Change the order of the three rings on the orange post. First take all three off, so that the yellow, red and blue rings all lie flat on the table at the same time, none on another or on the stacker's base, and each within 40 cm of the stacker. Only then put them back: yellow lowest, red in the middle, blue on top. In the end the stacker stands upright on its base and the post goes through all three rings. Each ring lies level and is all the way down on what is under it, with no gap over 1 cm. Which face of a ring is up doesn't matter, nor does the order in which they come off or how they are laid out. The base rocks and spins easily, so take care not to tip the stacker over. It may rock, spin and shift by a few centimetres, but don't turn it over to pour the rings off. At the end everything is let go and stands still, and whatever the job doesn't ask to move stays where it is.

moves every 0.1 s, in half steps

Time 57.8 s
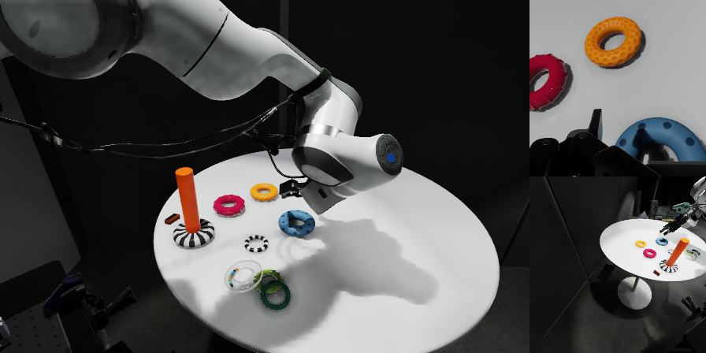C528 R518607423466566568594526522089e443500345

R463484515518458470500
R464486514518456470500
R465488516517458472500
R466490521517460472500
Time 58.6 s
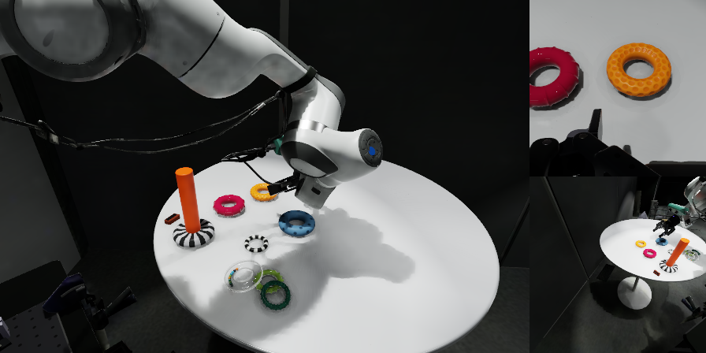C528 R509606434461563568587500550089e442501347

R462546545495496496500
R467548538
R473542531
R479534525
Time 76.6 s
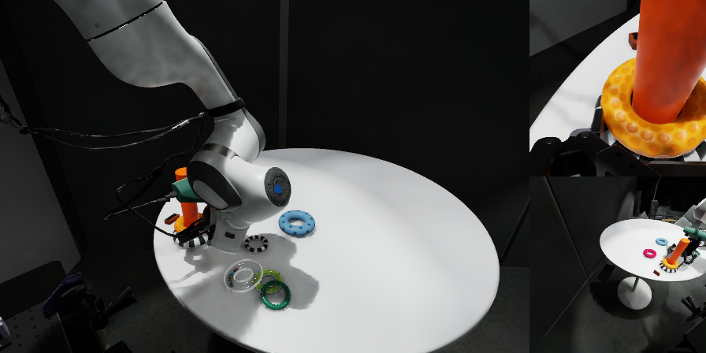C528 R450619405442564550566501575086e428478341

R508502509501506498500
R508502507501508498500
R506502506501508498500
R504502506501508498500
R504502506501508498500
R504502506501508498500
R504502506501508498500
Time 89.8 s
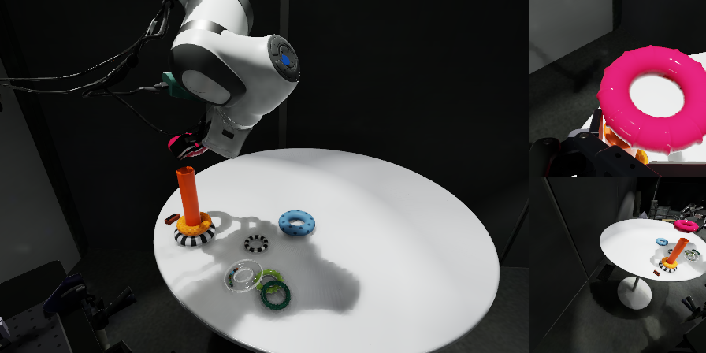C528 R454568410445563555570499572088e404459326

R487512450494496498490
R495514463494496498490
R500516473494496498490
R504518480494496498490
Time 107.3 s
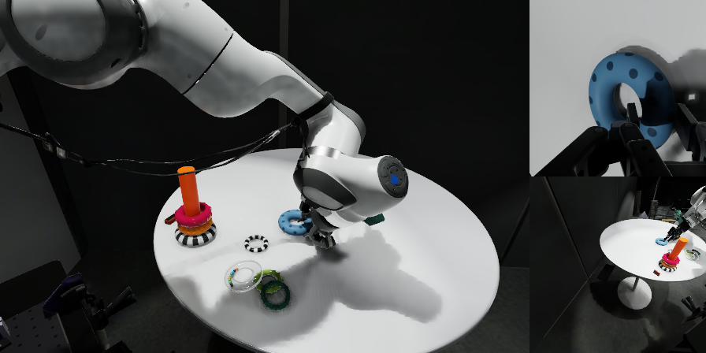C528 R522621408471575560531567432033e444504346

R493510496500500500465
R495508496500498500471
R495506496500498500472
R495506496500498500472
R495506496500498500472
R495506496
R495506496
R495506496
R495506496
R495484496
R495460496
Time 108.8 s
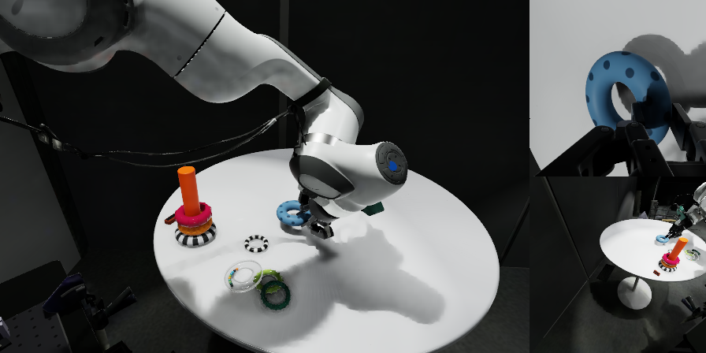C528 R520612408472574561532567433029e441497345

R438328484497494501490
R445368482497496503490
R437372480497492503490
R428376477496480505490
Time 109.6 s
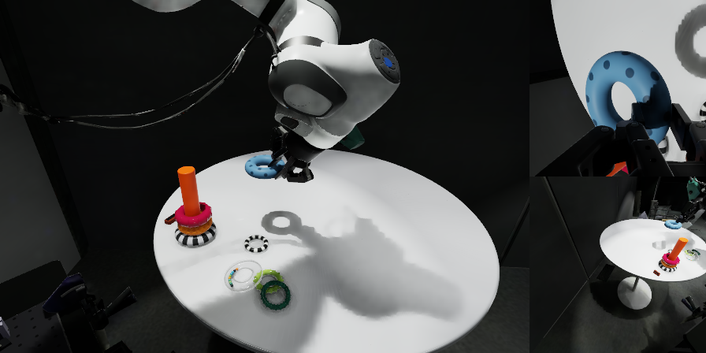C528 R501576407458574552547567442029e425475339

R381380470497460501490
R382412468498472499490
R384440469498484499490
R388456468498492499490
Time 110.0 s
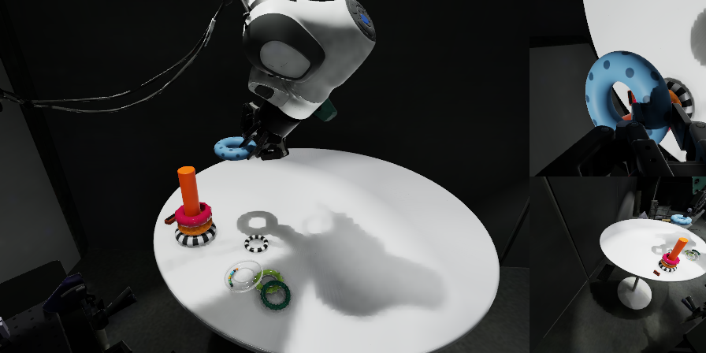C528 R485565406451574546554568449029e416467334

R391468467
R395474468
R400476470
R426478476
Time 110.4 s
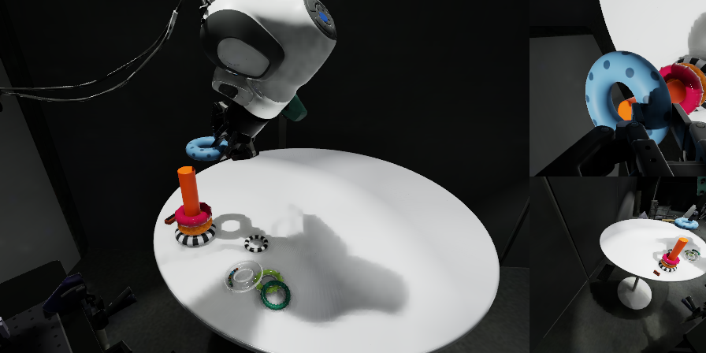C528 R471564404449573545554568450029e407461329

R436486477
R447494481
R453498483
R459498485
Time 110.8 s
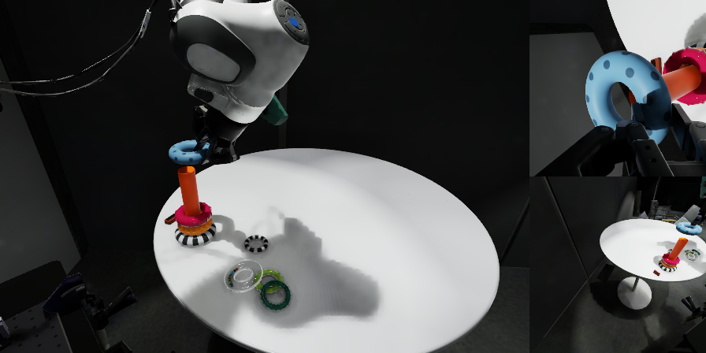C528 R461566402450574545554568450029e401458325

R468494488
R482494490
R494494492
R502496492
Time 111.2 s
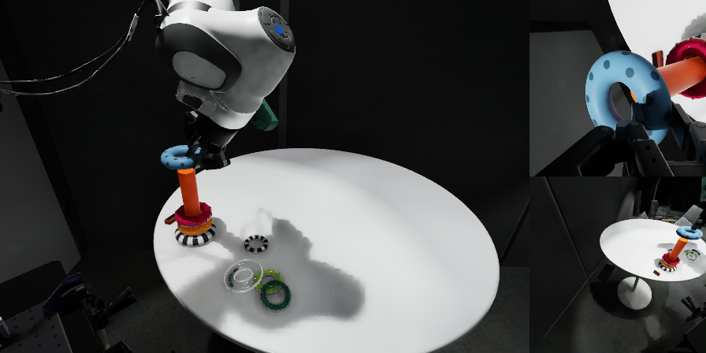C528 R457568401450574545554567449029e399457323

R504498495
R505500497
R506498500
R508494501
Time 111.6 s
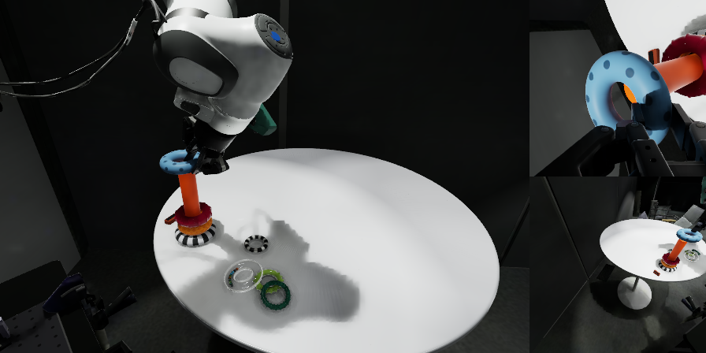C528 R456571400450574544554567449029e399457323

R510490503
R511486504
R511486506
R511484506
R511484506
R511484504
R513484504
R513484504
R511484504
R511484506
R511484506
R511484506
R510488509
R508494513
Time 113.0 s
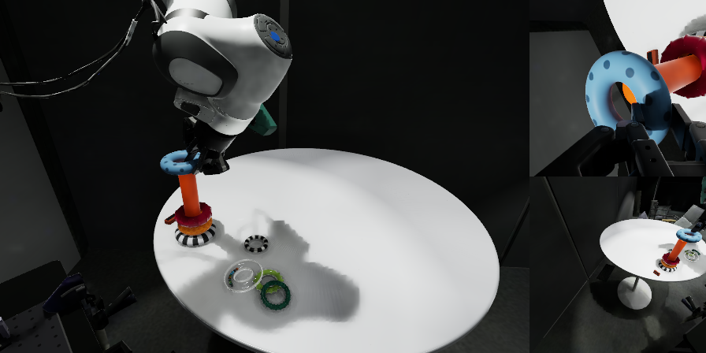C528 R457571400451575544555566449029e399457323

R506496513
R505498510
R506498508
R506498506
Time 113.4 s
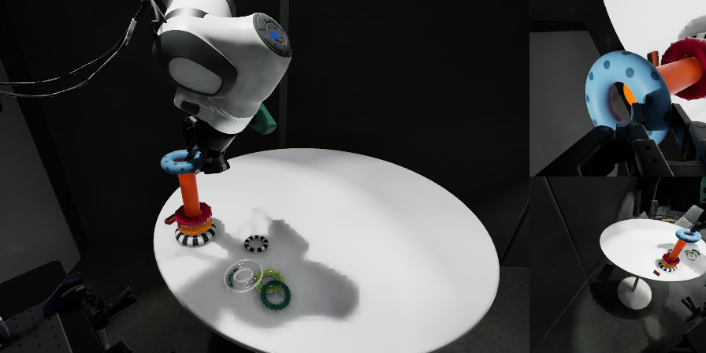C528 R457571401451575544555566449029e399457323

R506498506
R506498506
R505500504
hold
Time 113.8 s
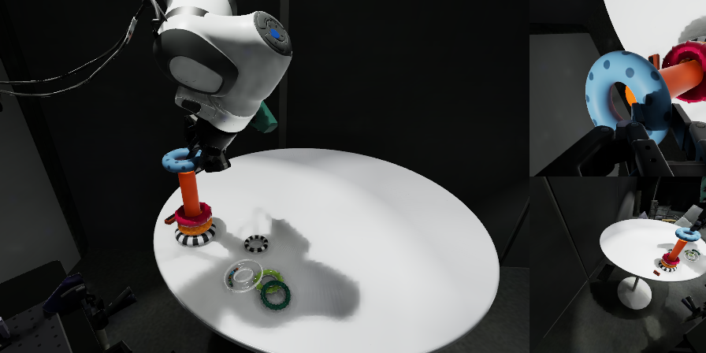C528 R457570402451575545555566450029e399457323

hold
hold
hold
hold
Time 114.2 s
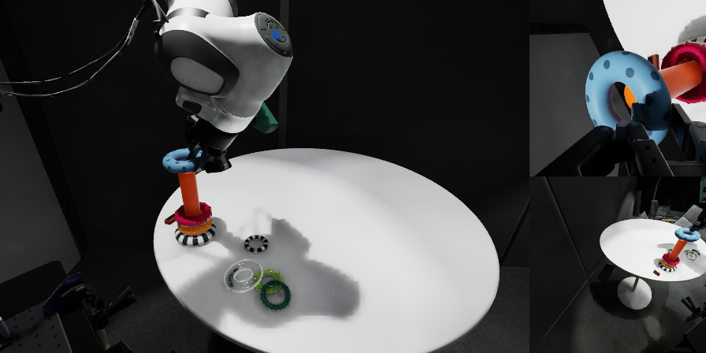C528 R458570402451575545555566449029e399458324

hold
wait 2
R498510499
R501522498
R501538498
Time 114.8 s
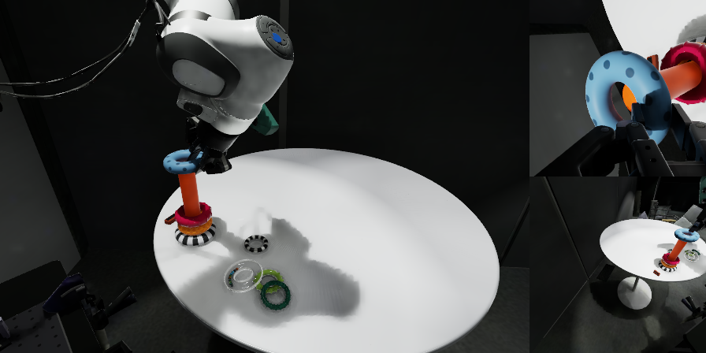C528 R458571402451575545555567449029e400458324

R501550498
R504568501
R505582504
R505594504
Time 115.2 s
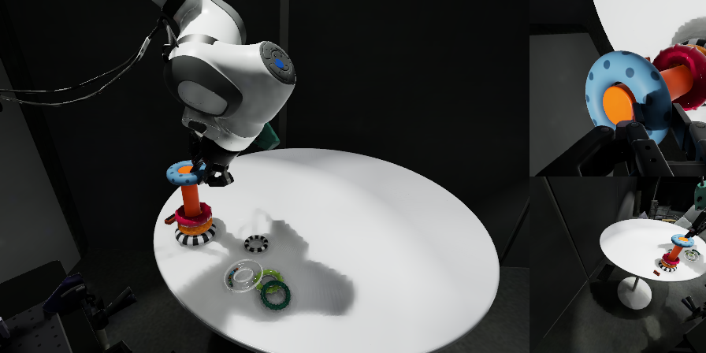C528 R458579402450574545554567449029e403460328

R503602505
R503588505
R501576504
R503566505
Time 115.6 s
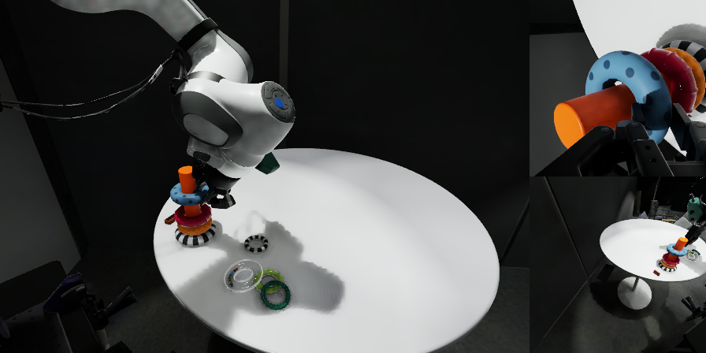C528 R458593402450574545554567449029e410464335

R504552506
R504542506
R503536503
R503532503
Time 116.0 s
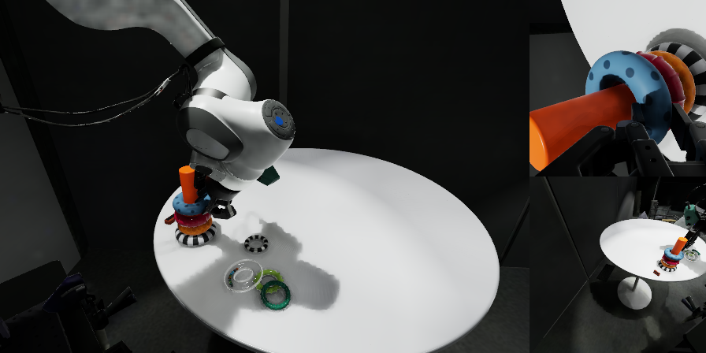C528 R458600402450574545554567449029e412467338

R503524503
R503514503
R503508503501500498514
R503504503501500498506
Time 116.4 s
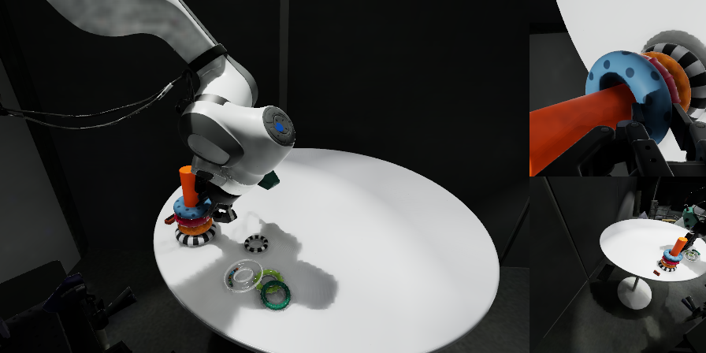C528 R459602402450574545554567449031e413468339

R501502503501500498506
hold
R499504502
R499504502
R497504501
R497504501
R497504501
R497504501
R513496485
R530486472
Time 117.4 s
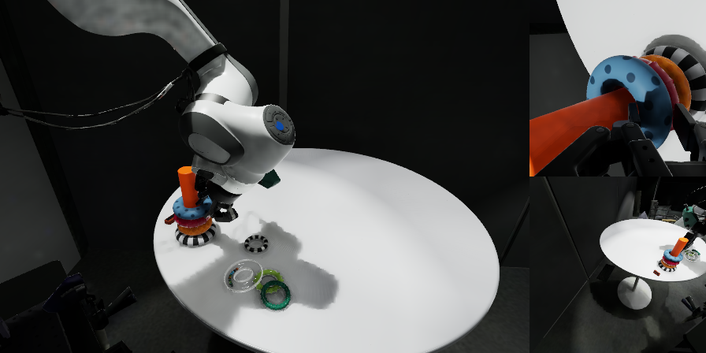C528 R459602403450574545554567449034e413468339

R552462450
R569442430
R564422426500496500540
R554408429499496502540
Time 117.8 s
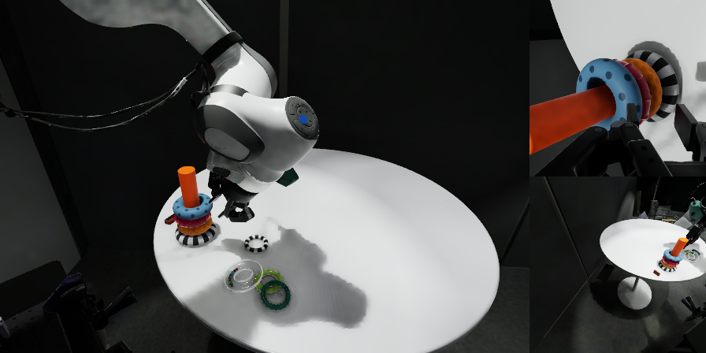C528 R470595396452574547554567449041e415467336

R533414443497496501540
R517426455497496503540
R502450469495496503533
R491470476494496504524
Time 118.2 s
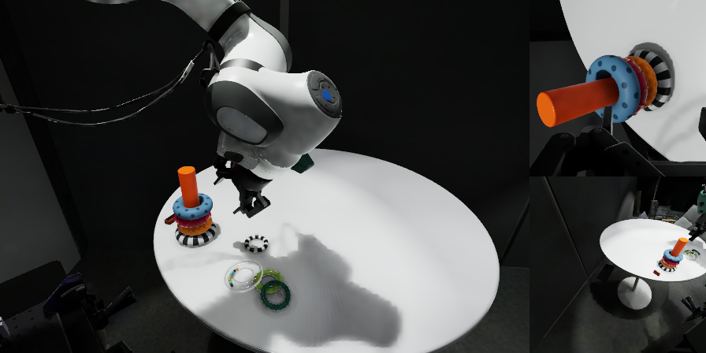C528 R475587392453574548555567450073e414465332

R488484479492496504515
R486490479492498504506
R487490481492498504500
R487490481494498504500
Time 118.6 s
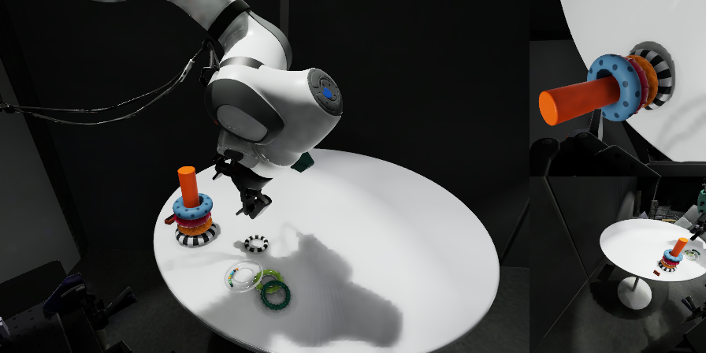C528 R475586392453574547555567450088e414465332

R487490481495498503500
R487490481495498503500
R487490481495498503500
R487490481495498503500
R487490481495498503500
R488488484495498503500
R490488486
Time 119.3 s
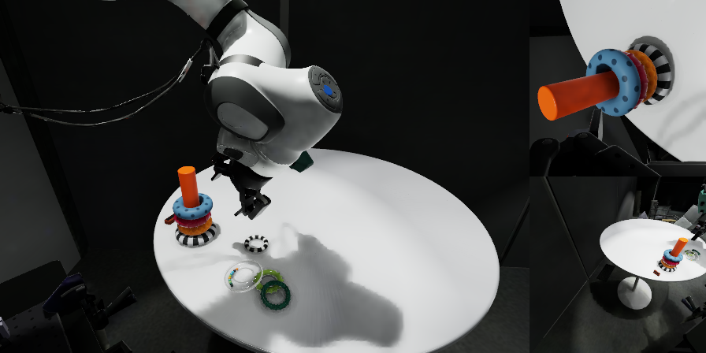C528 R474586390452575545555566449088e414465332

R493490489
R494494492
R494498492
R494498494
R494500494
R494500494
R494500494
R494500494
R494500494
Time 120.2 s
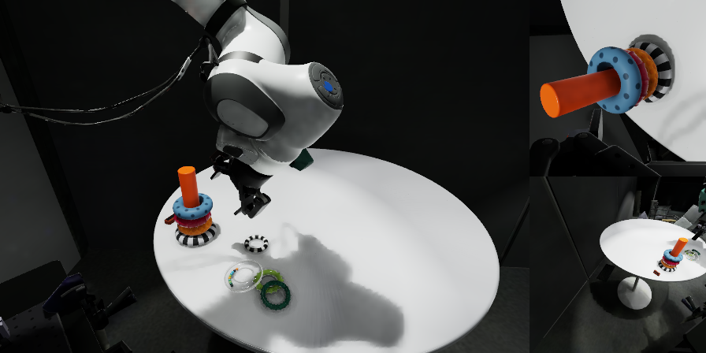C528 R474585390451575545555566449088e413465331

R494498494
R495498496
R497496497
hold
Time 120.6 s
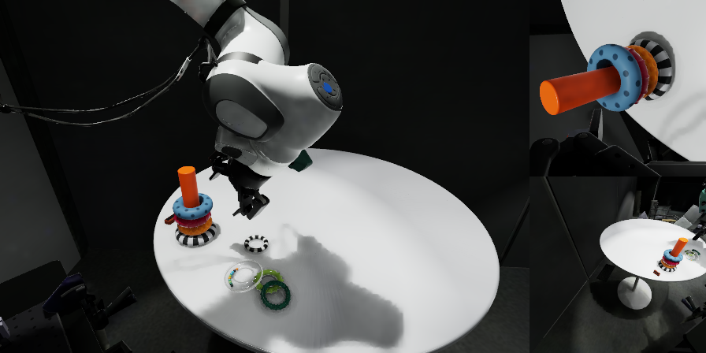C528 R474585389451575545555566449088e413464331

hold
hold
hold
hold
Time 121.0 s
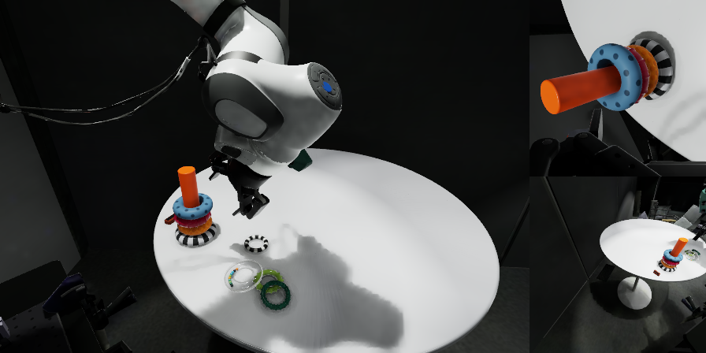C528 R473585389451575545555566449088e413464331

hold
hold
hold
hold
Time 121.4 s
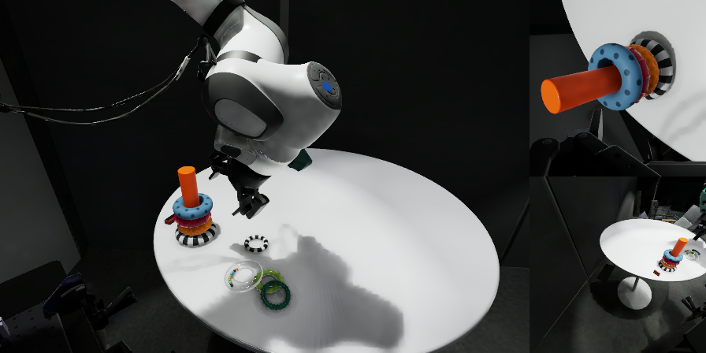C528 R473585389451575545555566449088e413464331

hold
hold
hold
hold
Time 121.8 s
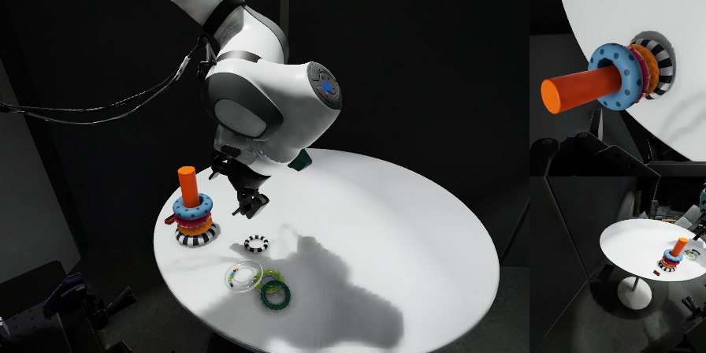C528 R473585389451575545555566449088e413464331

done
